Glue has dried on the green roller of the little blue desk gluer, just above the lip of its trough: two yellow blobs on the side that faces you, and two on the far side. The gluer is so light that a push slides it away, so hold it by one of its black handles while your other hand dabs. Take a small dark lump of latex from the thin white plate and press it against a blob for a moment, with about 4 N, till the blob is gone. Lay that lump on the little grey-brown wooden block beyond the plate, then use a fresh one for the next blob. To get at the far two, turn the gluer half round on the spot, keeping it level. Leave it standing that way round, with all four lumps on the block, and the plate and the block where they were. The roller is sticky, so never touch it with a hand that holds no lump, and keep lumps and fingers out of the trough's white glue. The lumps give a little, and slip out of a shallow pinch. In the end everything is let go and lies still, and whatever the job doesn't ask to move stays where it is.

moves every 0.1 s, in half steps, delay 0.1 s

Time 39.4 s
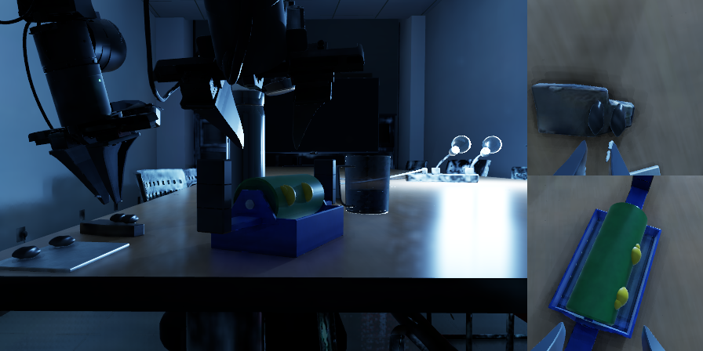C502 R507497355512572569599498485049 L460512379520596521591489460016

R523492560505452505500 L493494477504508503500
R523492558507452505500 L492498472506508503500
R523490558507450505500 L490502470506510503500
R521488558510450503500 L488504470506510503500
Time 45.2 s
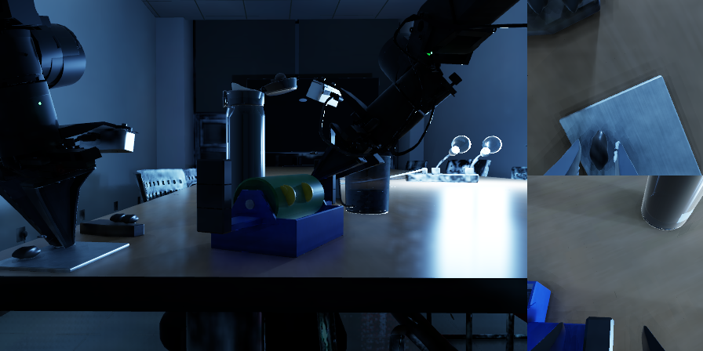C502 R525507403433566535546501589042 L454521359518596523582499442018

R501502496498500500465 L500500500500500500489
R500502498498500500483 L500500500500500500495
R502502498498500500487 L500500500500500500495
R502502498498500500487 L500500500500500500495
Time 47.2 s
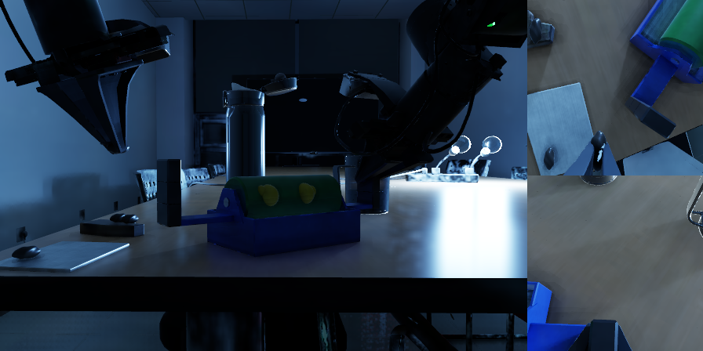C502 R538507391459566563583500555014 L471497353526593527591485461006

R526496460500544500490 L562482489498484488495
R524496459502544500490 L561492497498482488495
R522496459502546502490 L557512509500480488495
R520494459504548501490 L556528517500480488495
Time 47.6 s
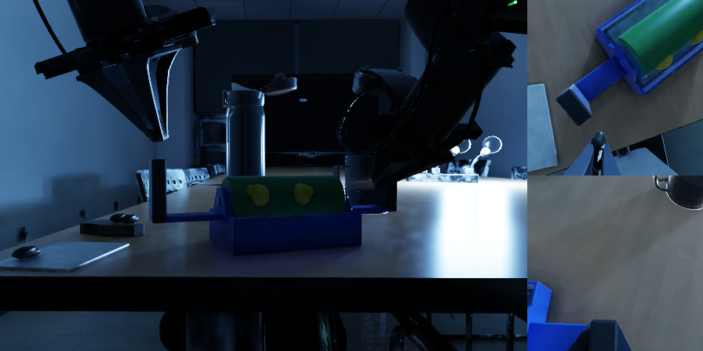C502 R541507383476567570595500533014 L482495351530591529593478470006

R518494460504544501490 L554536520500480486495
R513494468504536501490 L548534519500482488495
R514494476504532501490 L540528518502484490495
R512494486504522499490 L526516512501490492495
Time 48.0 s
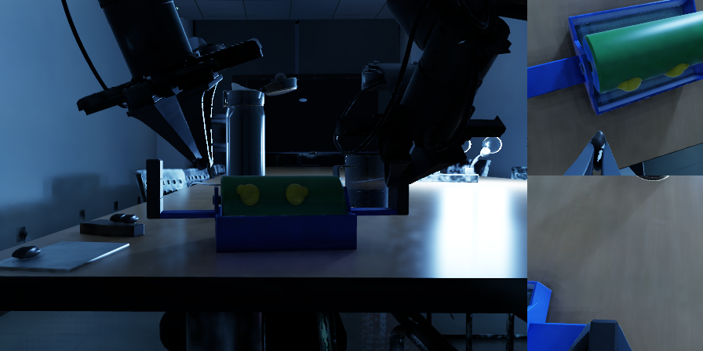C502 R543507375495567574600499508014 L493503354534589532594471482006

R510494487502520498490 L521512511501492494495
R510494487502518498490 L521512509501494496495
R510494485504518499490 L521512509
R510492487504516499490 L519506509503496496495
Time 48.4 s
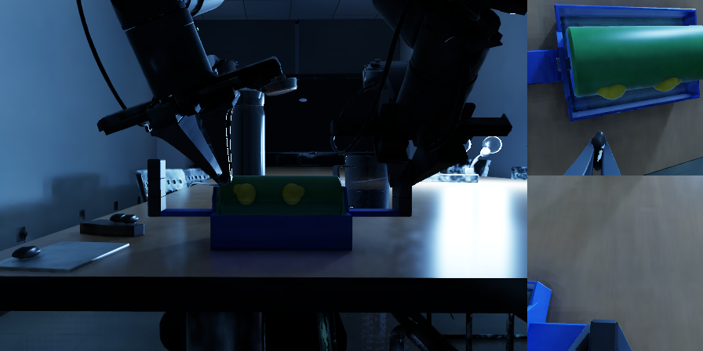C502 R543507372501567574600500499014 L497506355534588532594469485006

R511492492504516499490 L515502510
R509494491504514499490 L515504508
R509494493504514499490 L513506508500496498495
R509492493504514499490 L513506508
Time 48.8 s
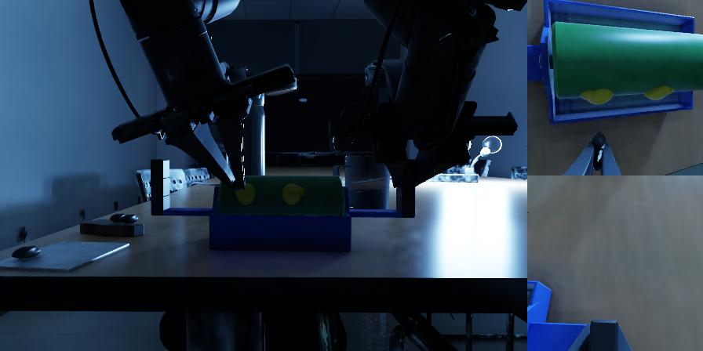C502 R543507370505567574600500493014 L499507356535588533594468487006

R509492495505510497490 L509502507
R509492497503506496490 L505498505
R508492501505504497490 L503496505
R508492501505504497490 L501496504
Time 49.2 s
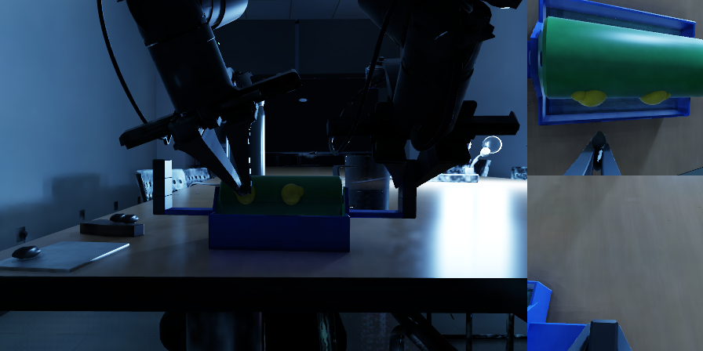C502 R543507369508567574599500490014 L501508357535588533594467488006

R508492501505504497490 L501498504
R508492501505504497490
R508492503
R508492503
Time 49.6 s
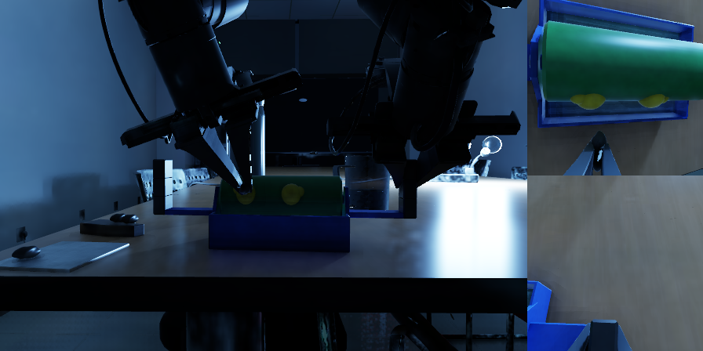C502 R543507369509567574599500489014 L501507357535587534594467488006

R505494505
R505494505
R503494505
R505494505
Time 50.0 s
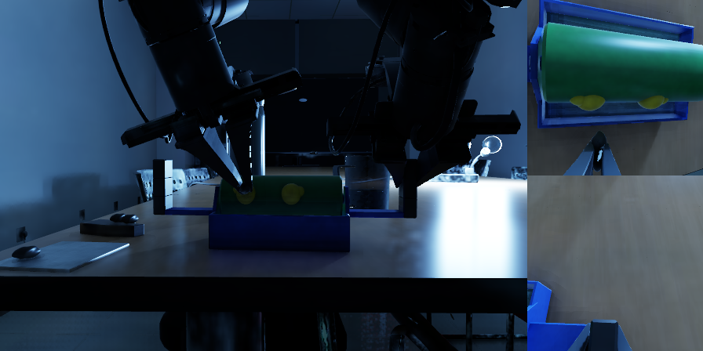C502 R543507369509567574599499489014 L501507357535587534594467488006

R506496503
R506496503
R504498503
R504498503
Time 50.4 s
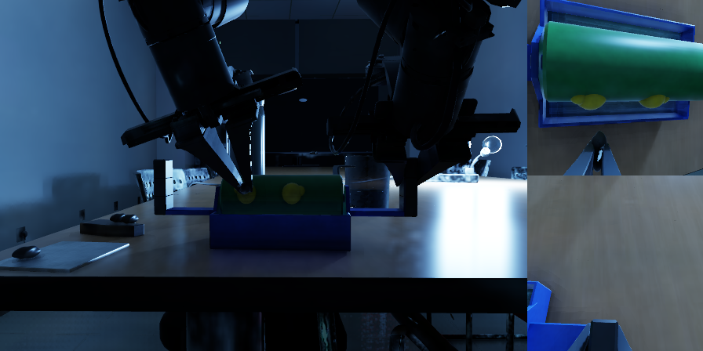C502 R544506369509566575599499489014 L501507357535587534594467488006

hold
hold
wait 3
L500504512
L499506520
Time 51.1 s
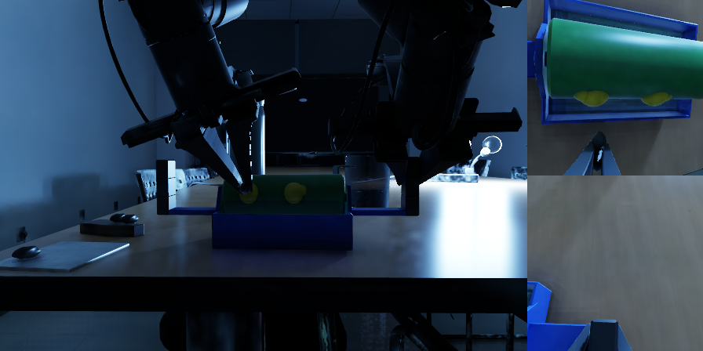C502 R544506369510566575599498488014 L501507358535587534594467488006

L499508522
L497506520
L498506514
L498506512
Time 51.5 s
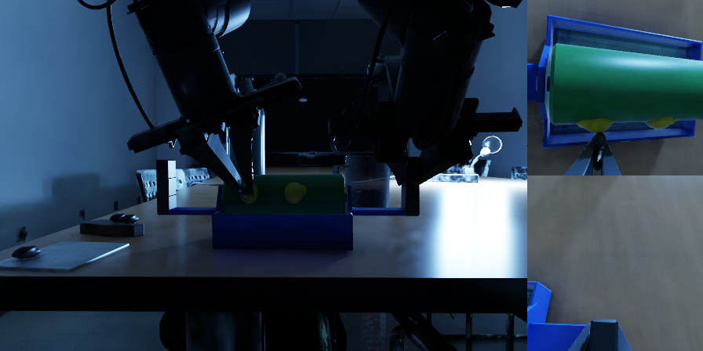C502 R544506369510566575599498488014 L501509362535587535594467488006

L500506512
R494500499 L496506514
R490502498 L492506511
R490502497 L491504509
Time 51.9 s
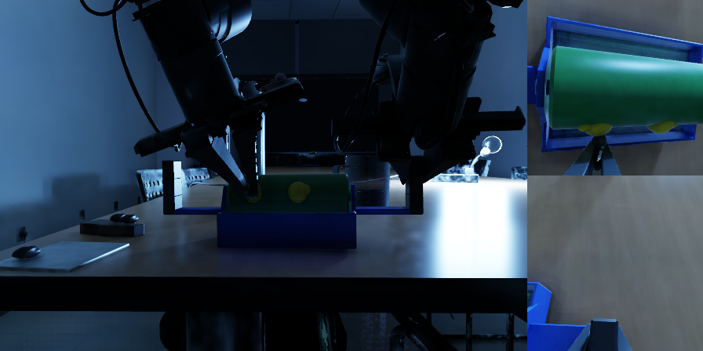C502 R545506369512565575599498486014 L502509363537587533593466487006

R490502497 L491504507
R492502499 L493502505
R492502499
R492502499
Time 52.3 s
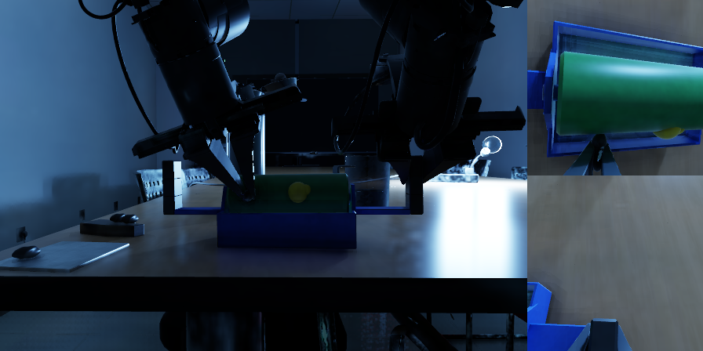C502 R545506369512565575599498486014 L501510364536587534593466488006

R492502499
R492502499
R494502499
R494502499
R496502499
R496502499
R496502499
R496502497
R496502499
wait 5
L487494480
L472486459500502500495
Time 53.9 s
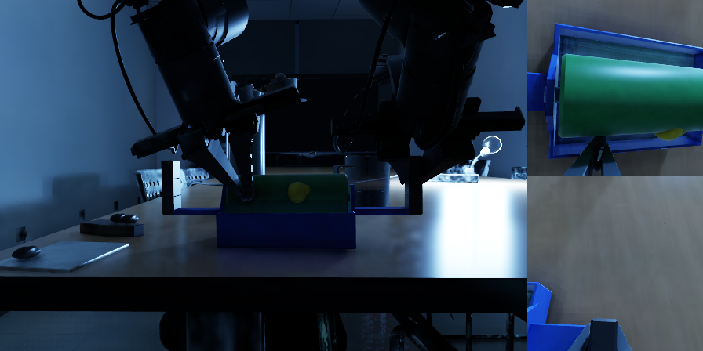C502 R545506369511565575599498487014 L501510364535587534594467488006

L449486464499506504495
R508496501 L437488478501512506495
R512496502500506498490 L456498485499510506495
R512496502 L459504492497512506495
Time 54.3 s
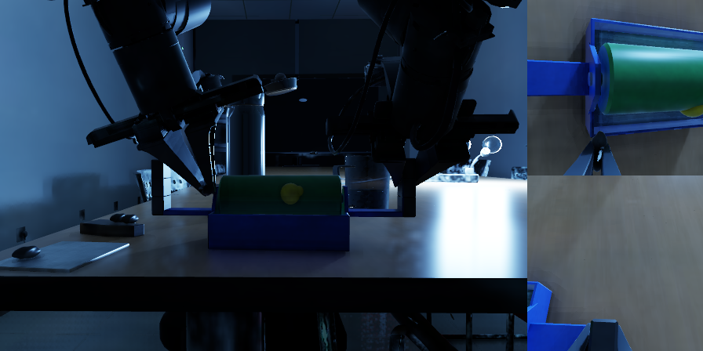C502 R543506369508566574600499490014 L490508360532588534595471486006

R510498502 L449504500497516508495
R510498502 L443504501495512507495
R510496502 L444504508497514508495
R508496501 L447500514497518508495
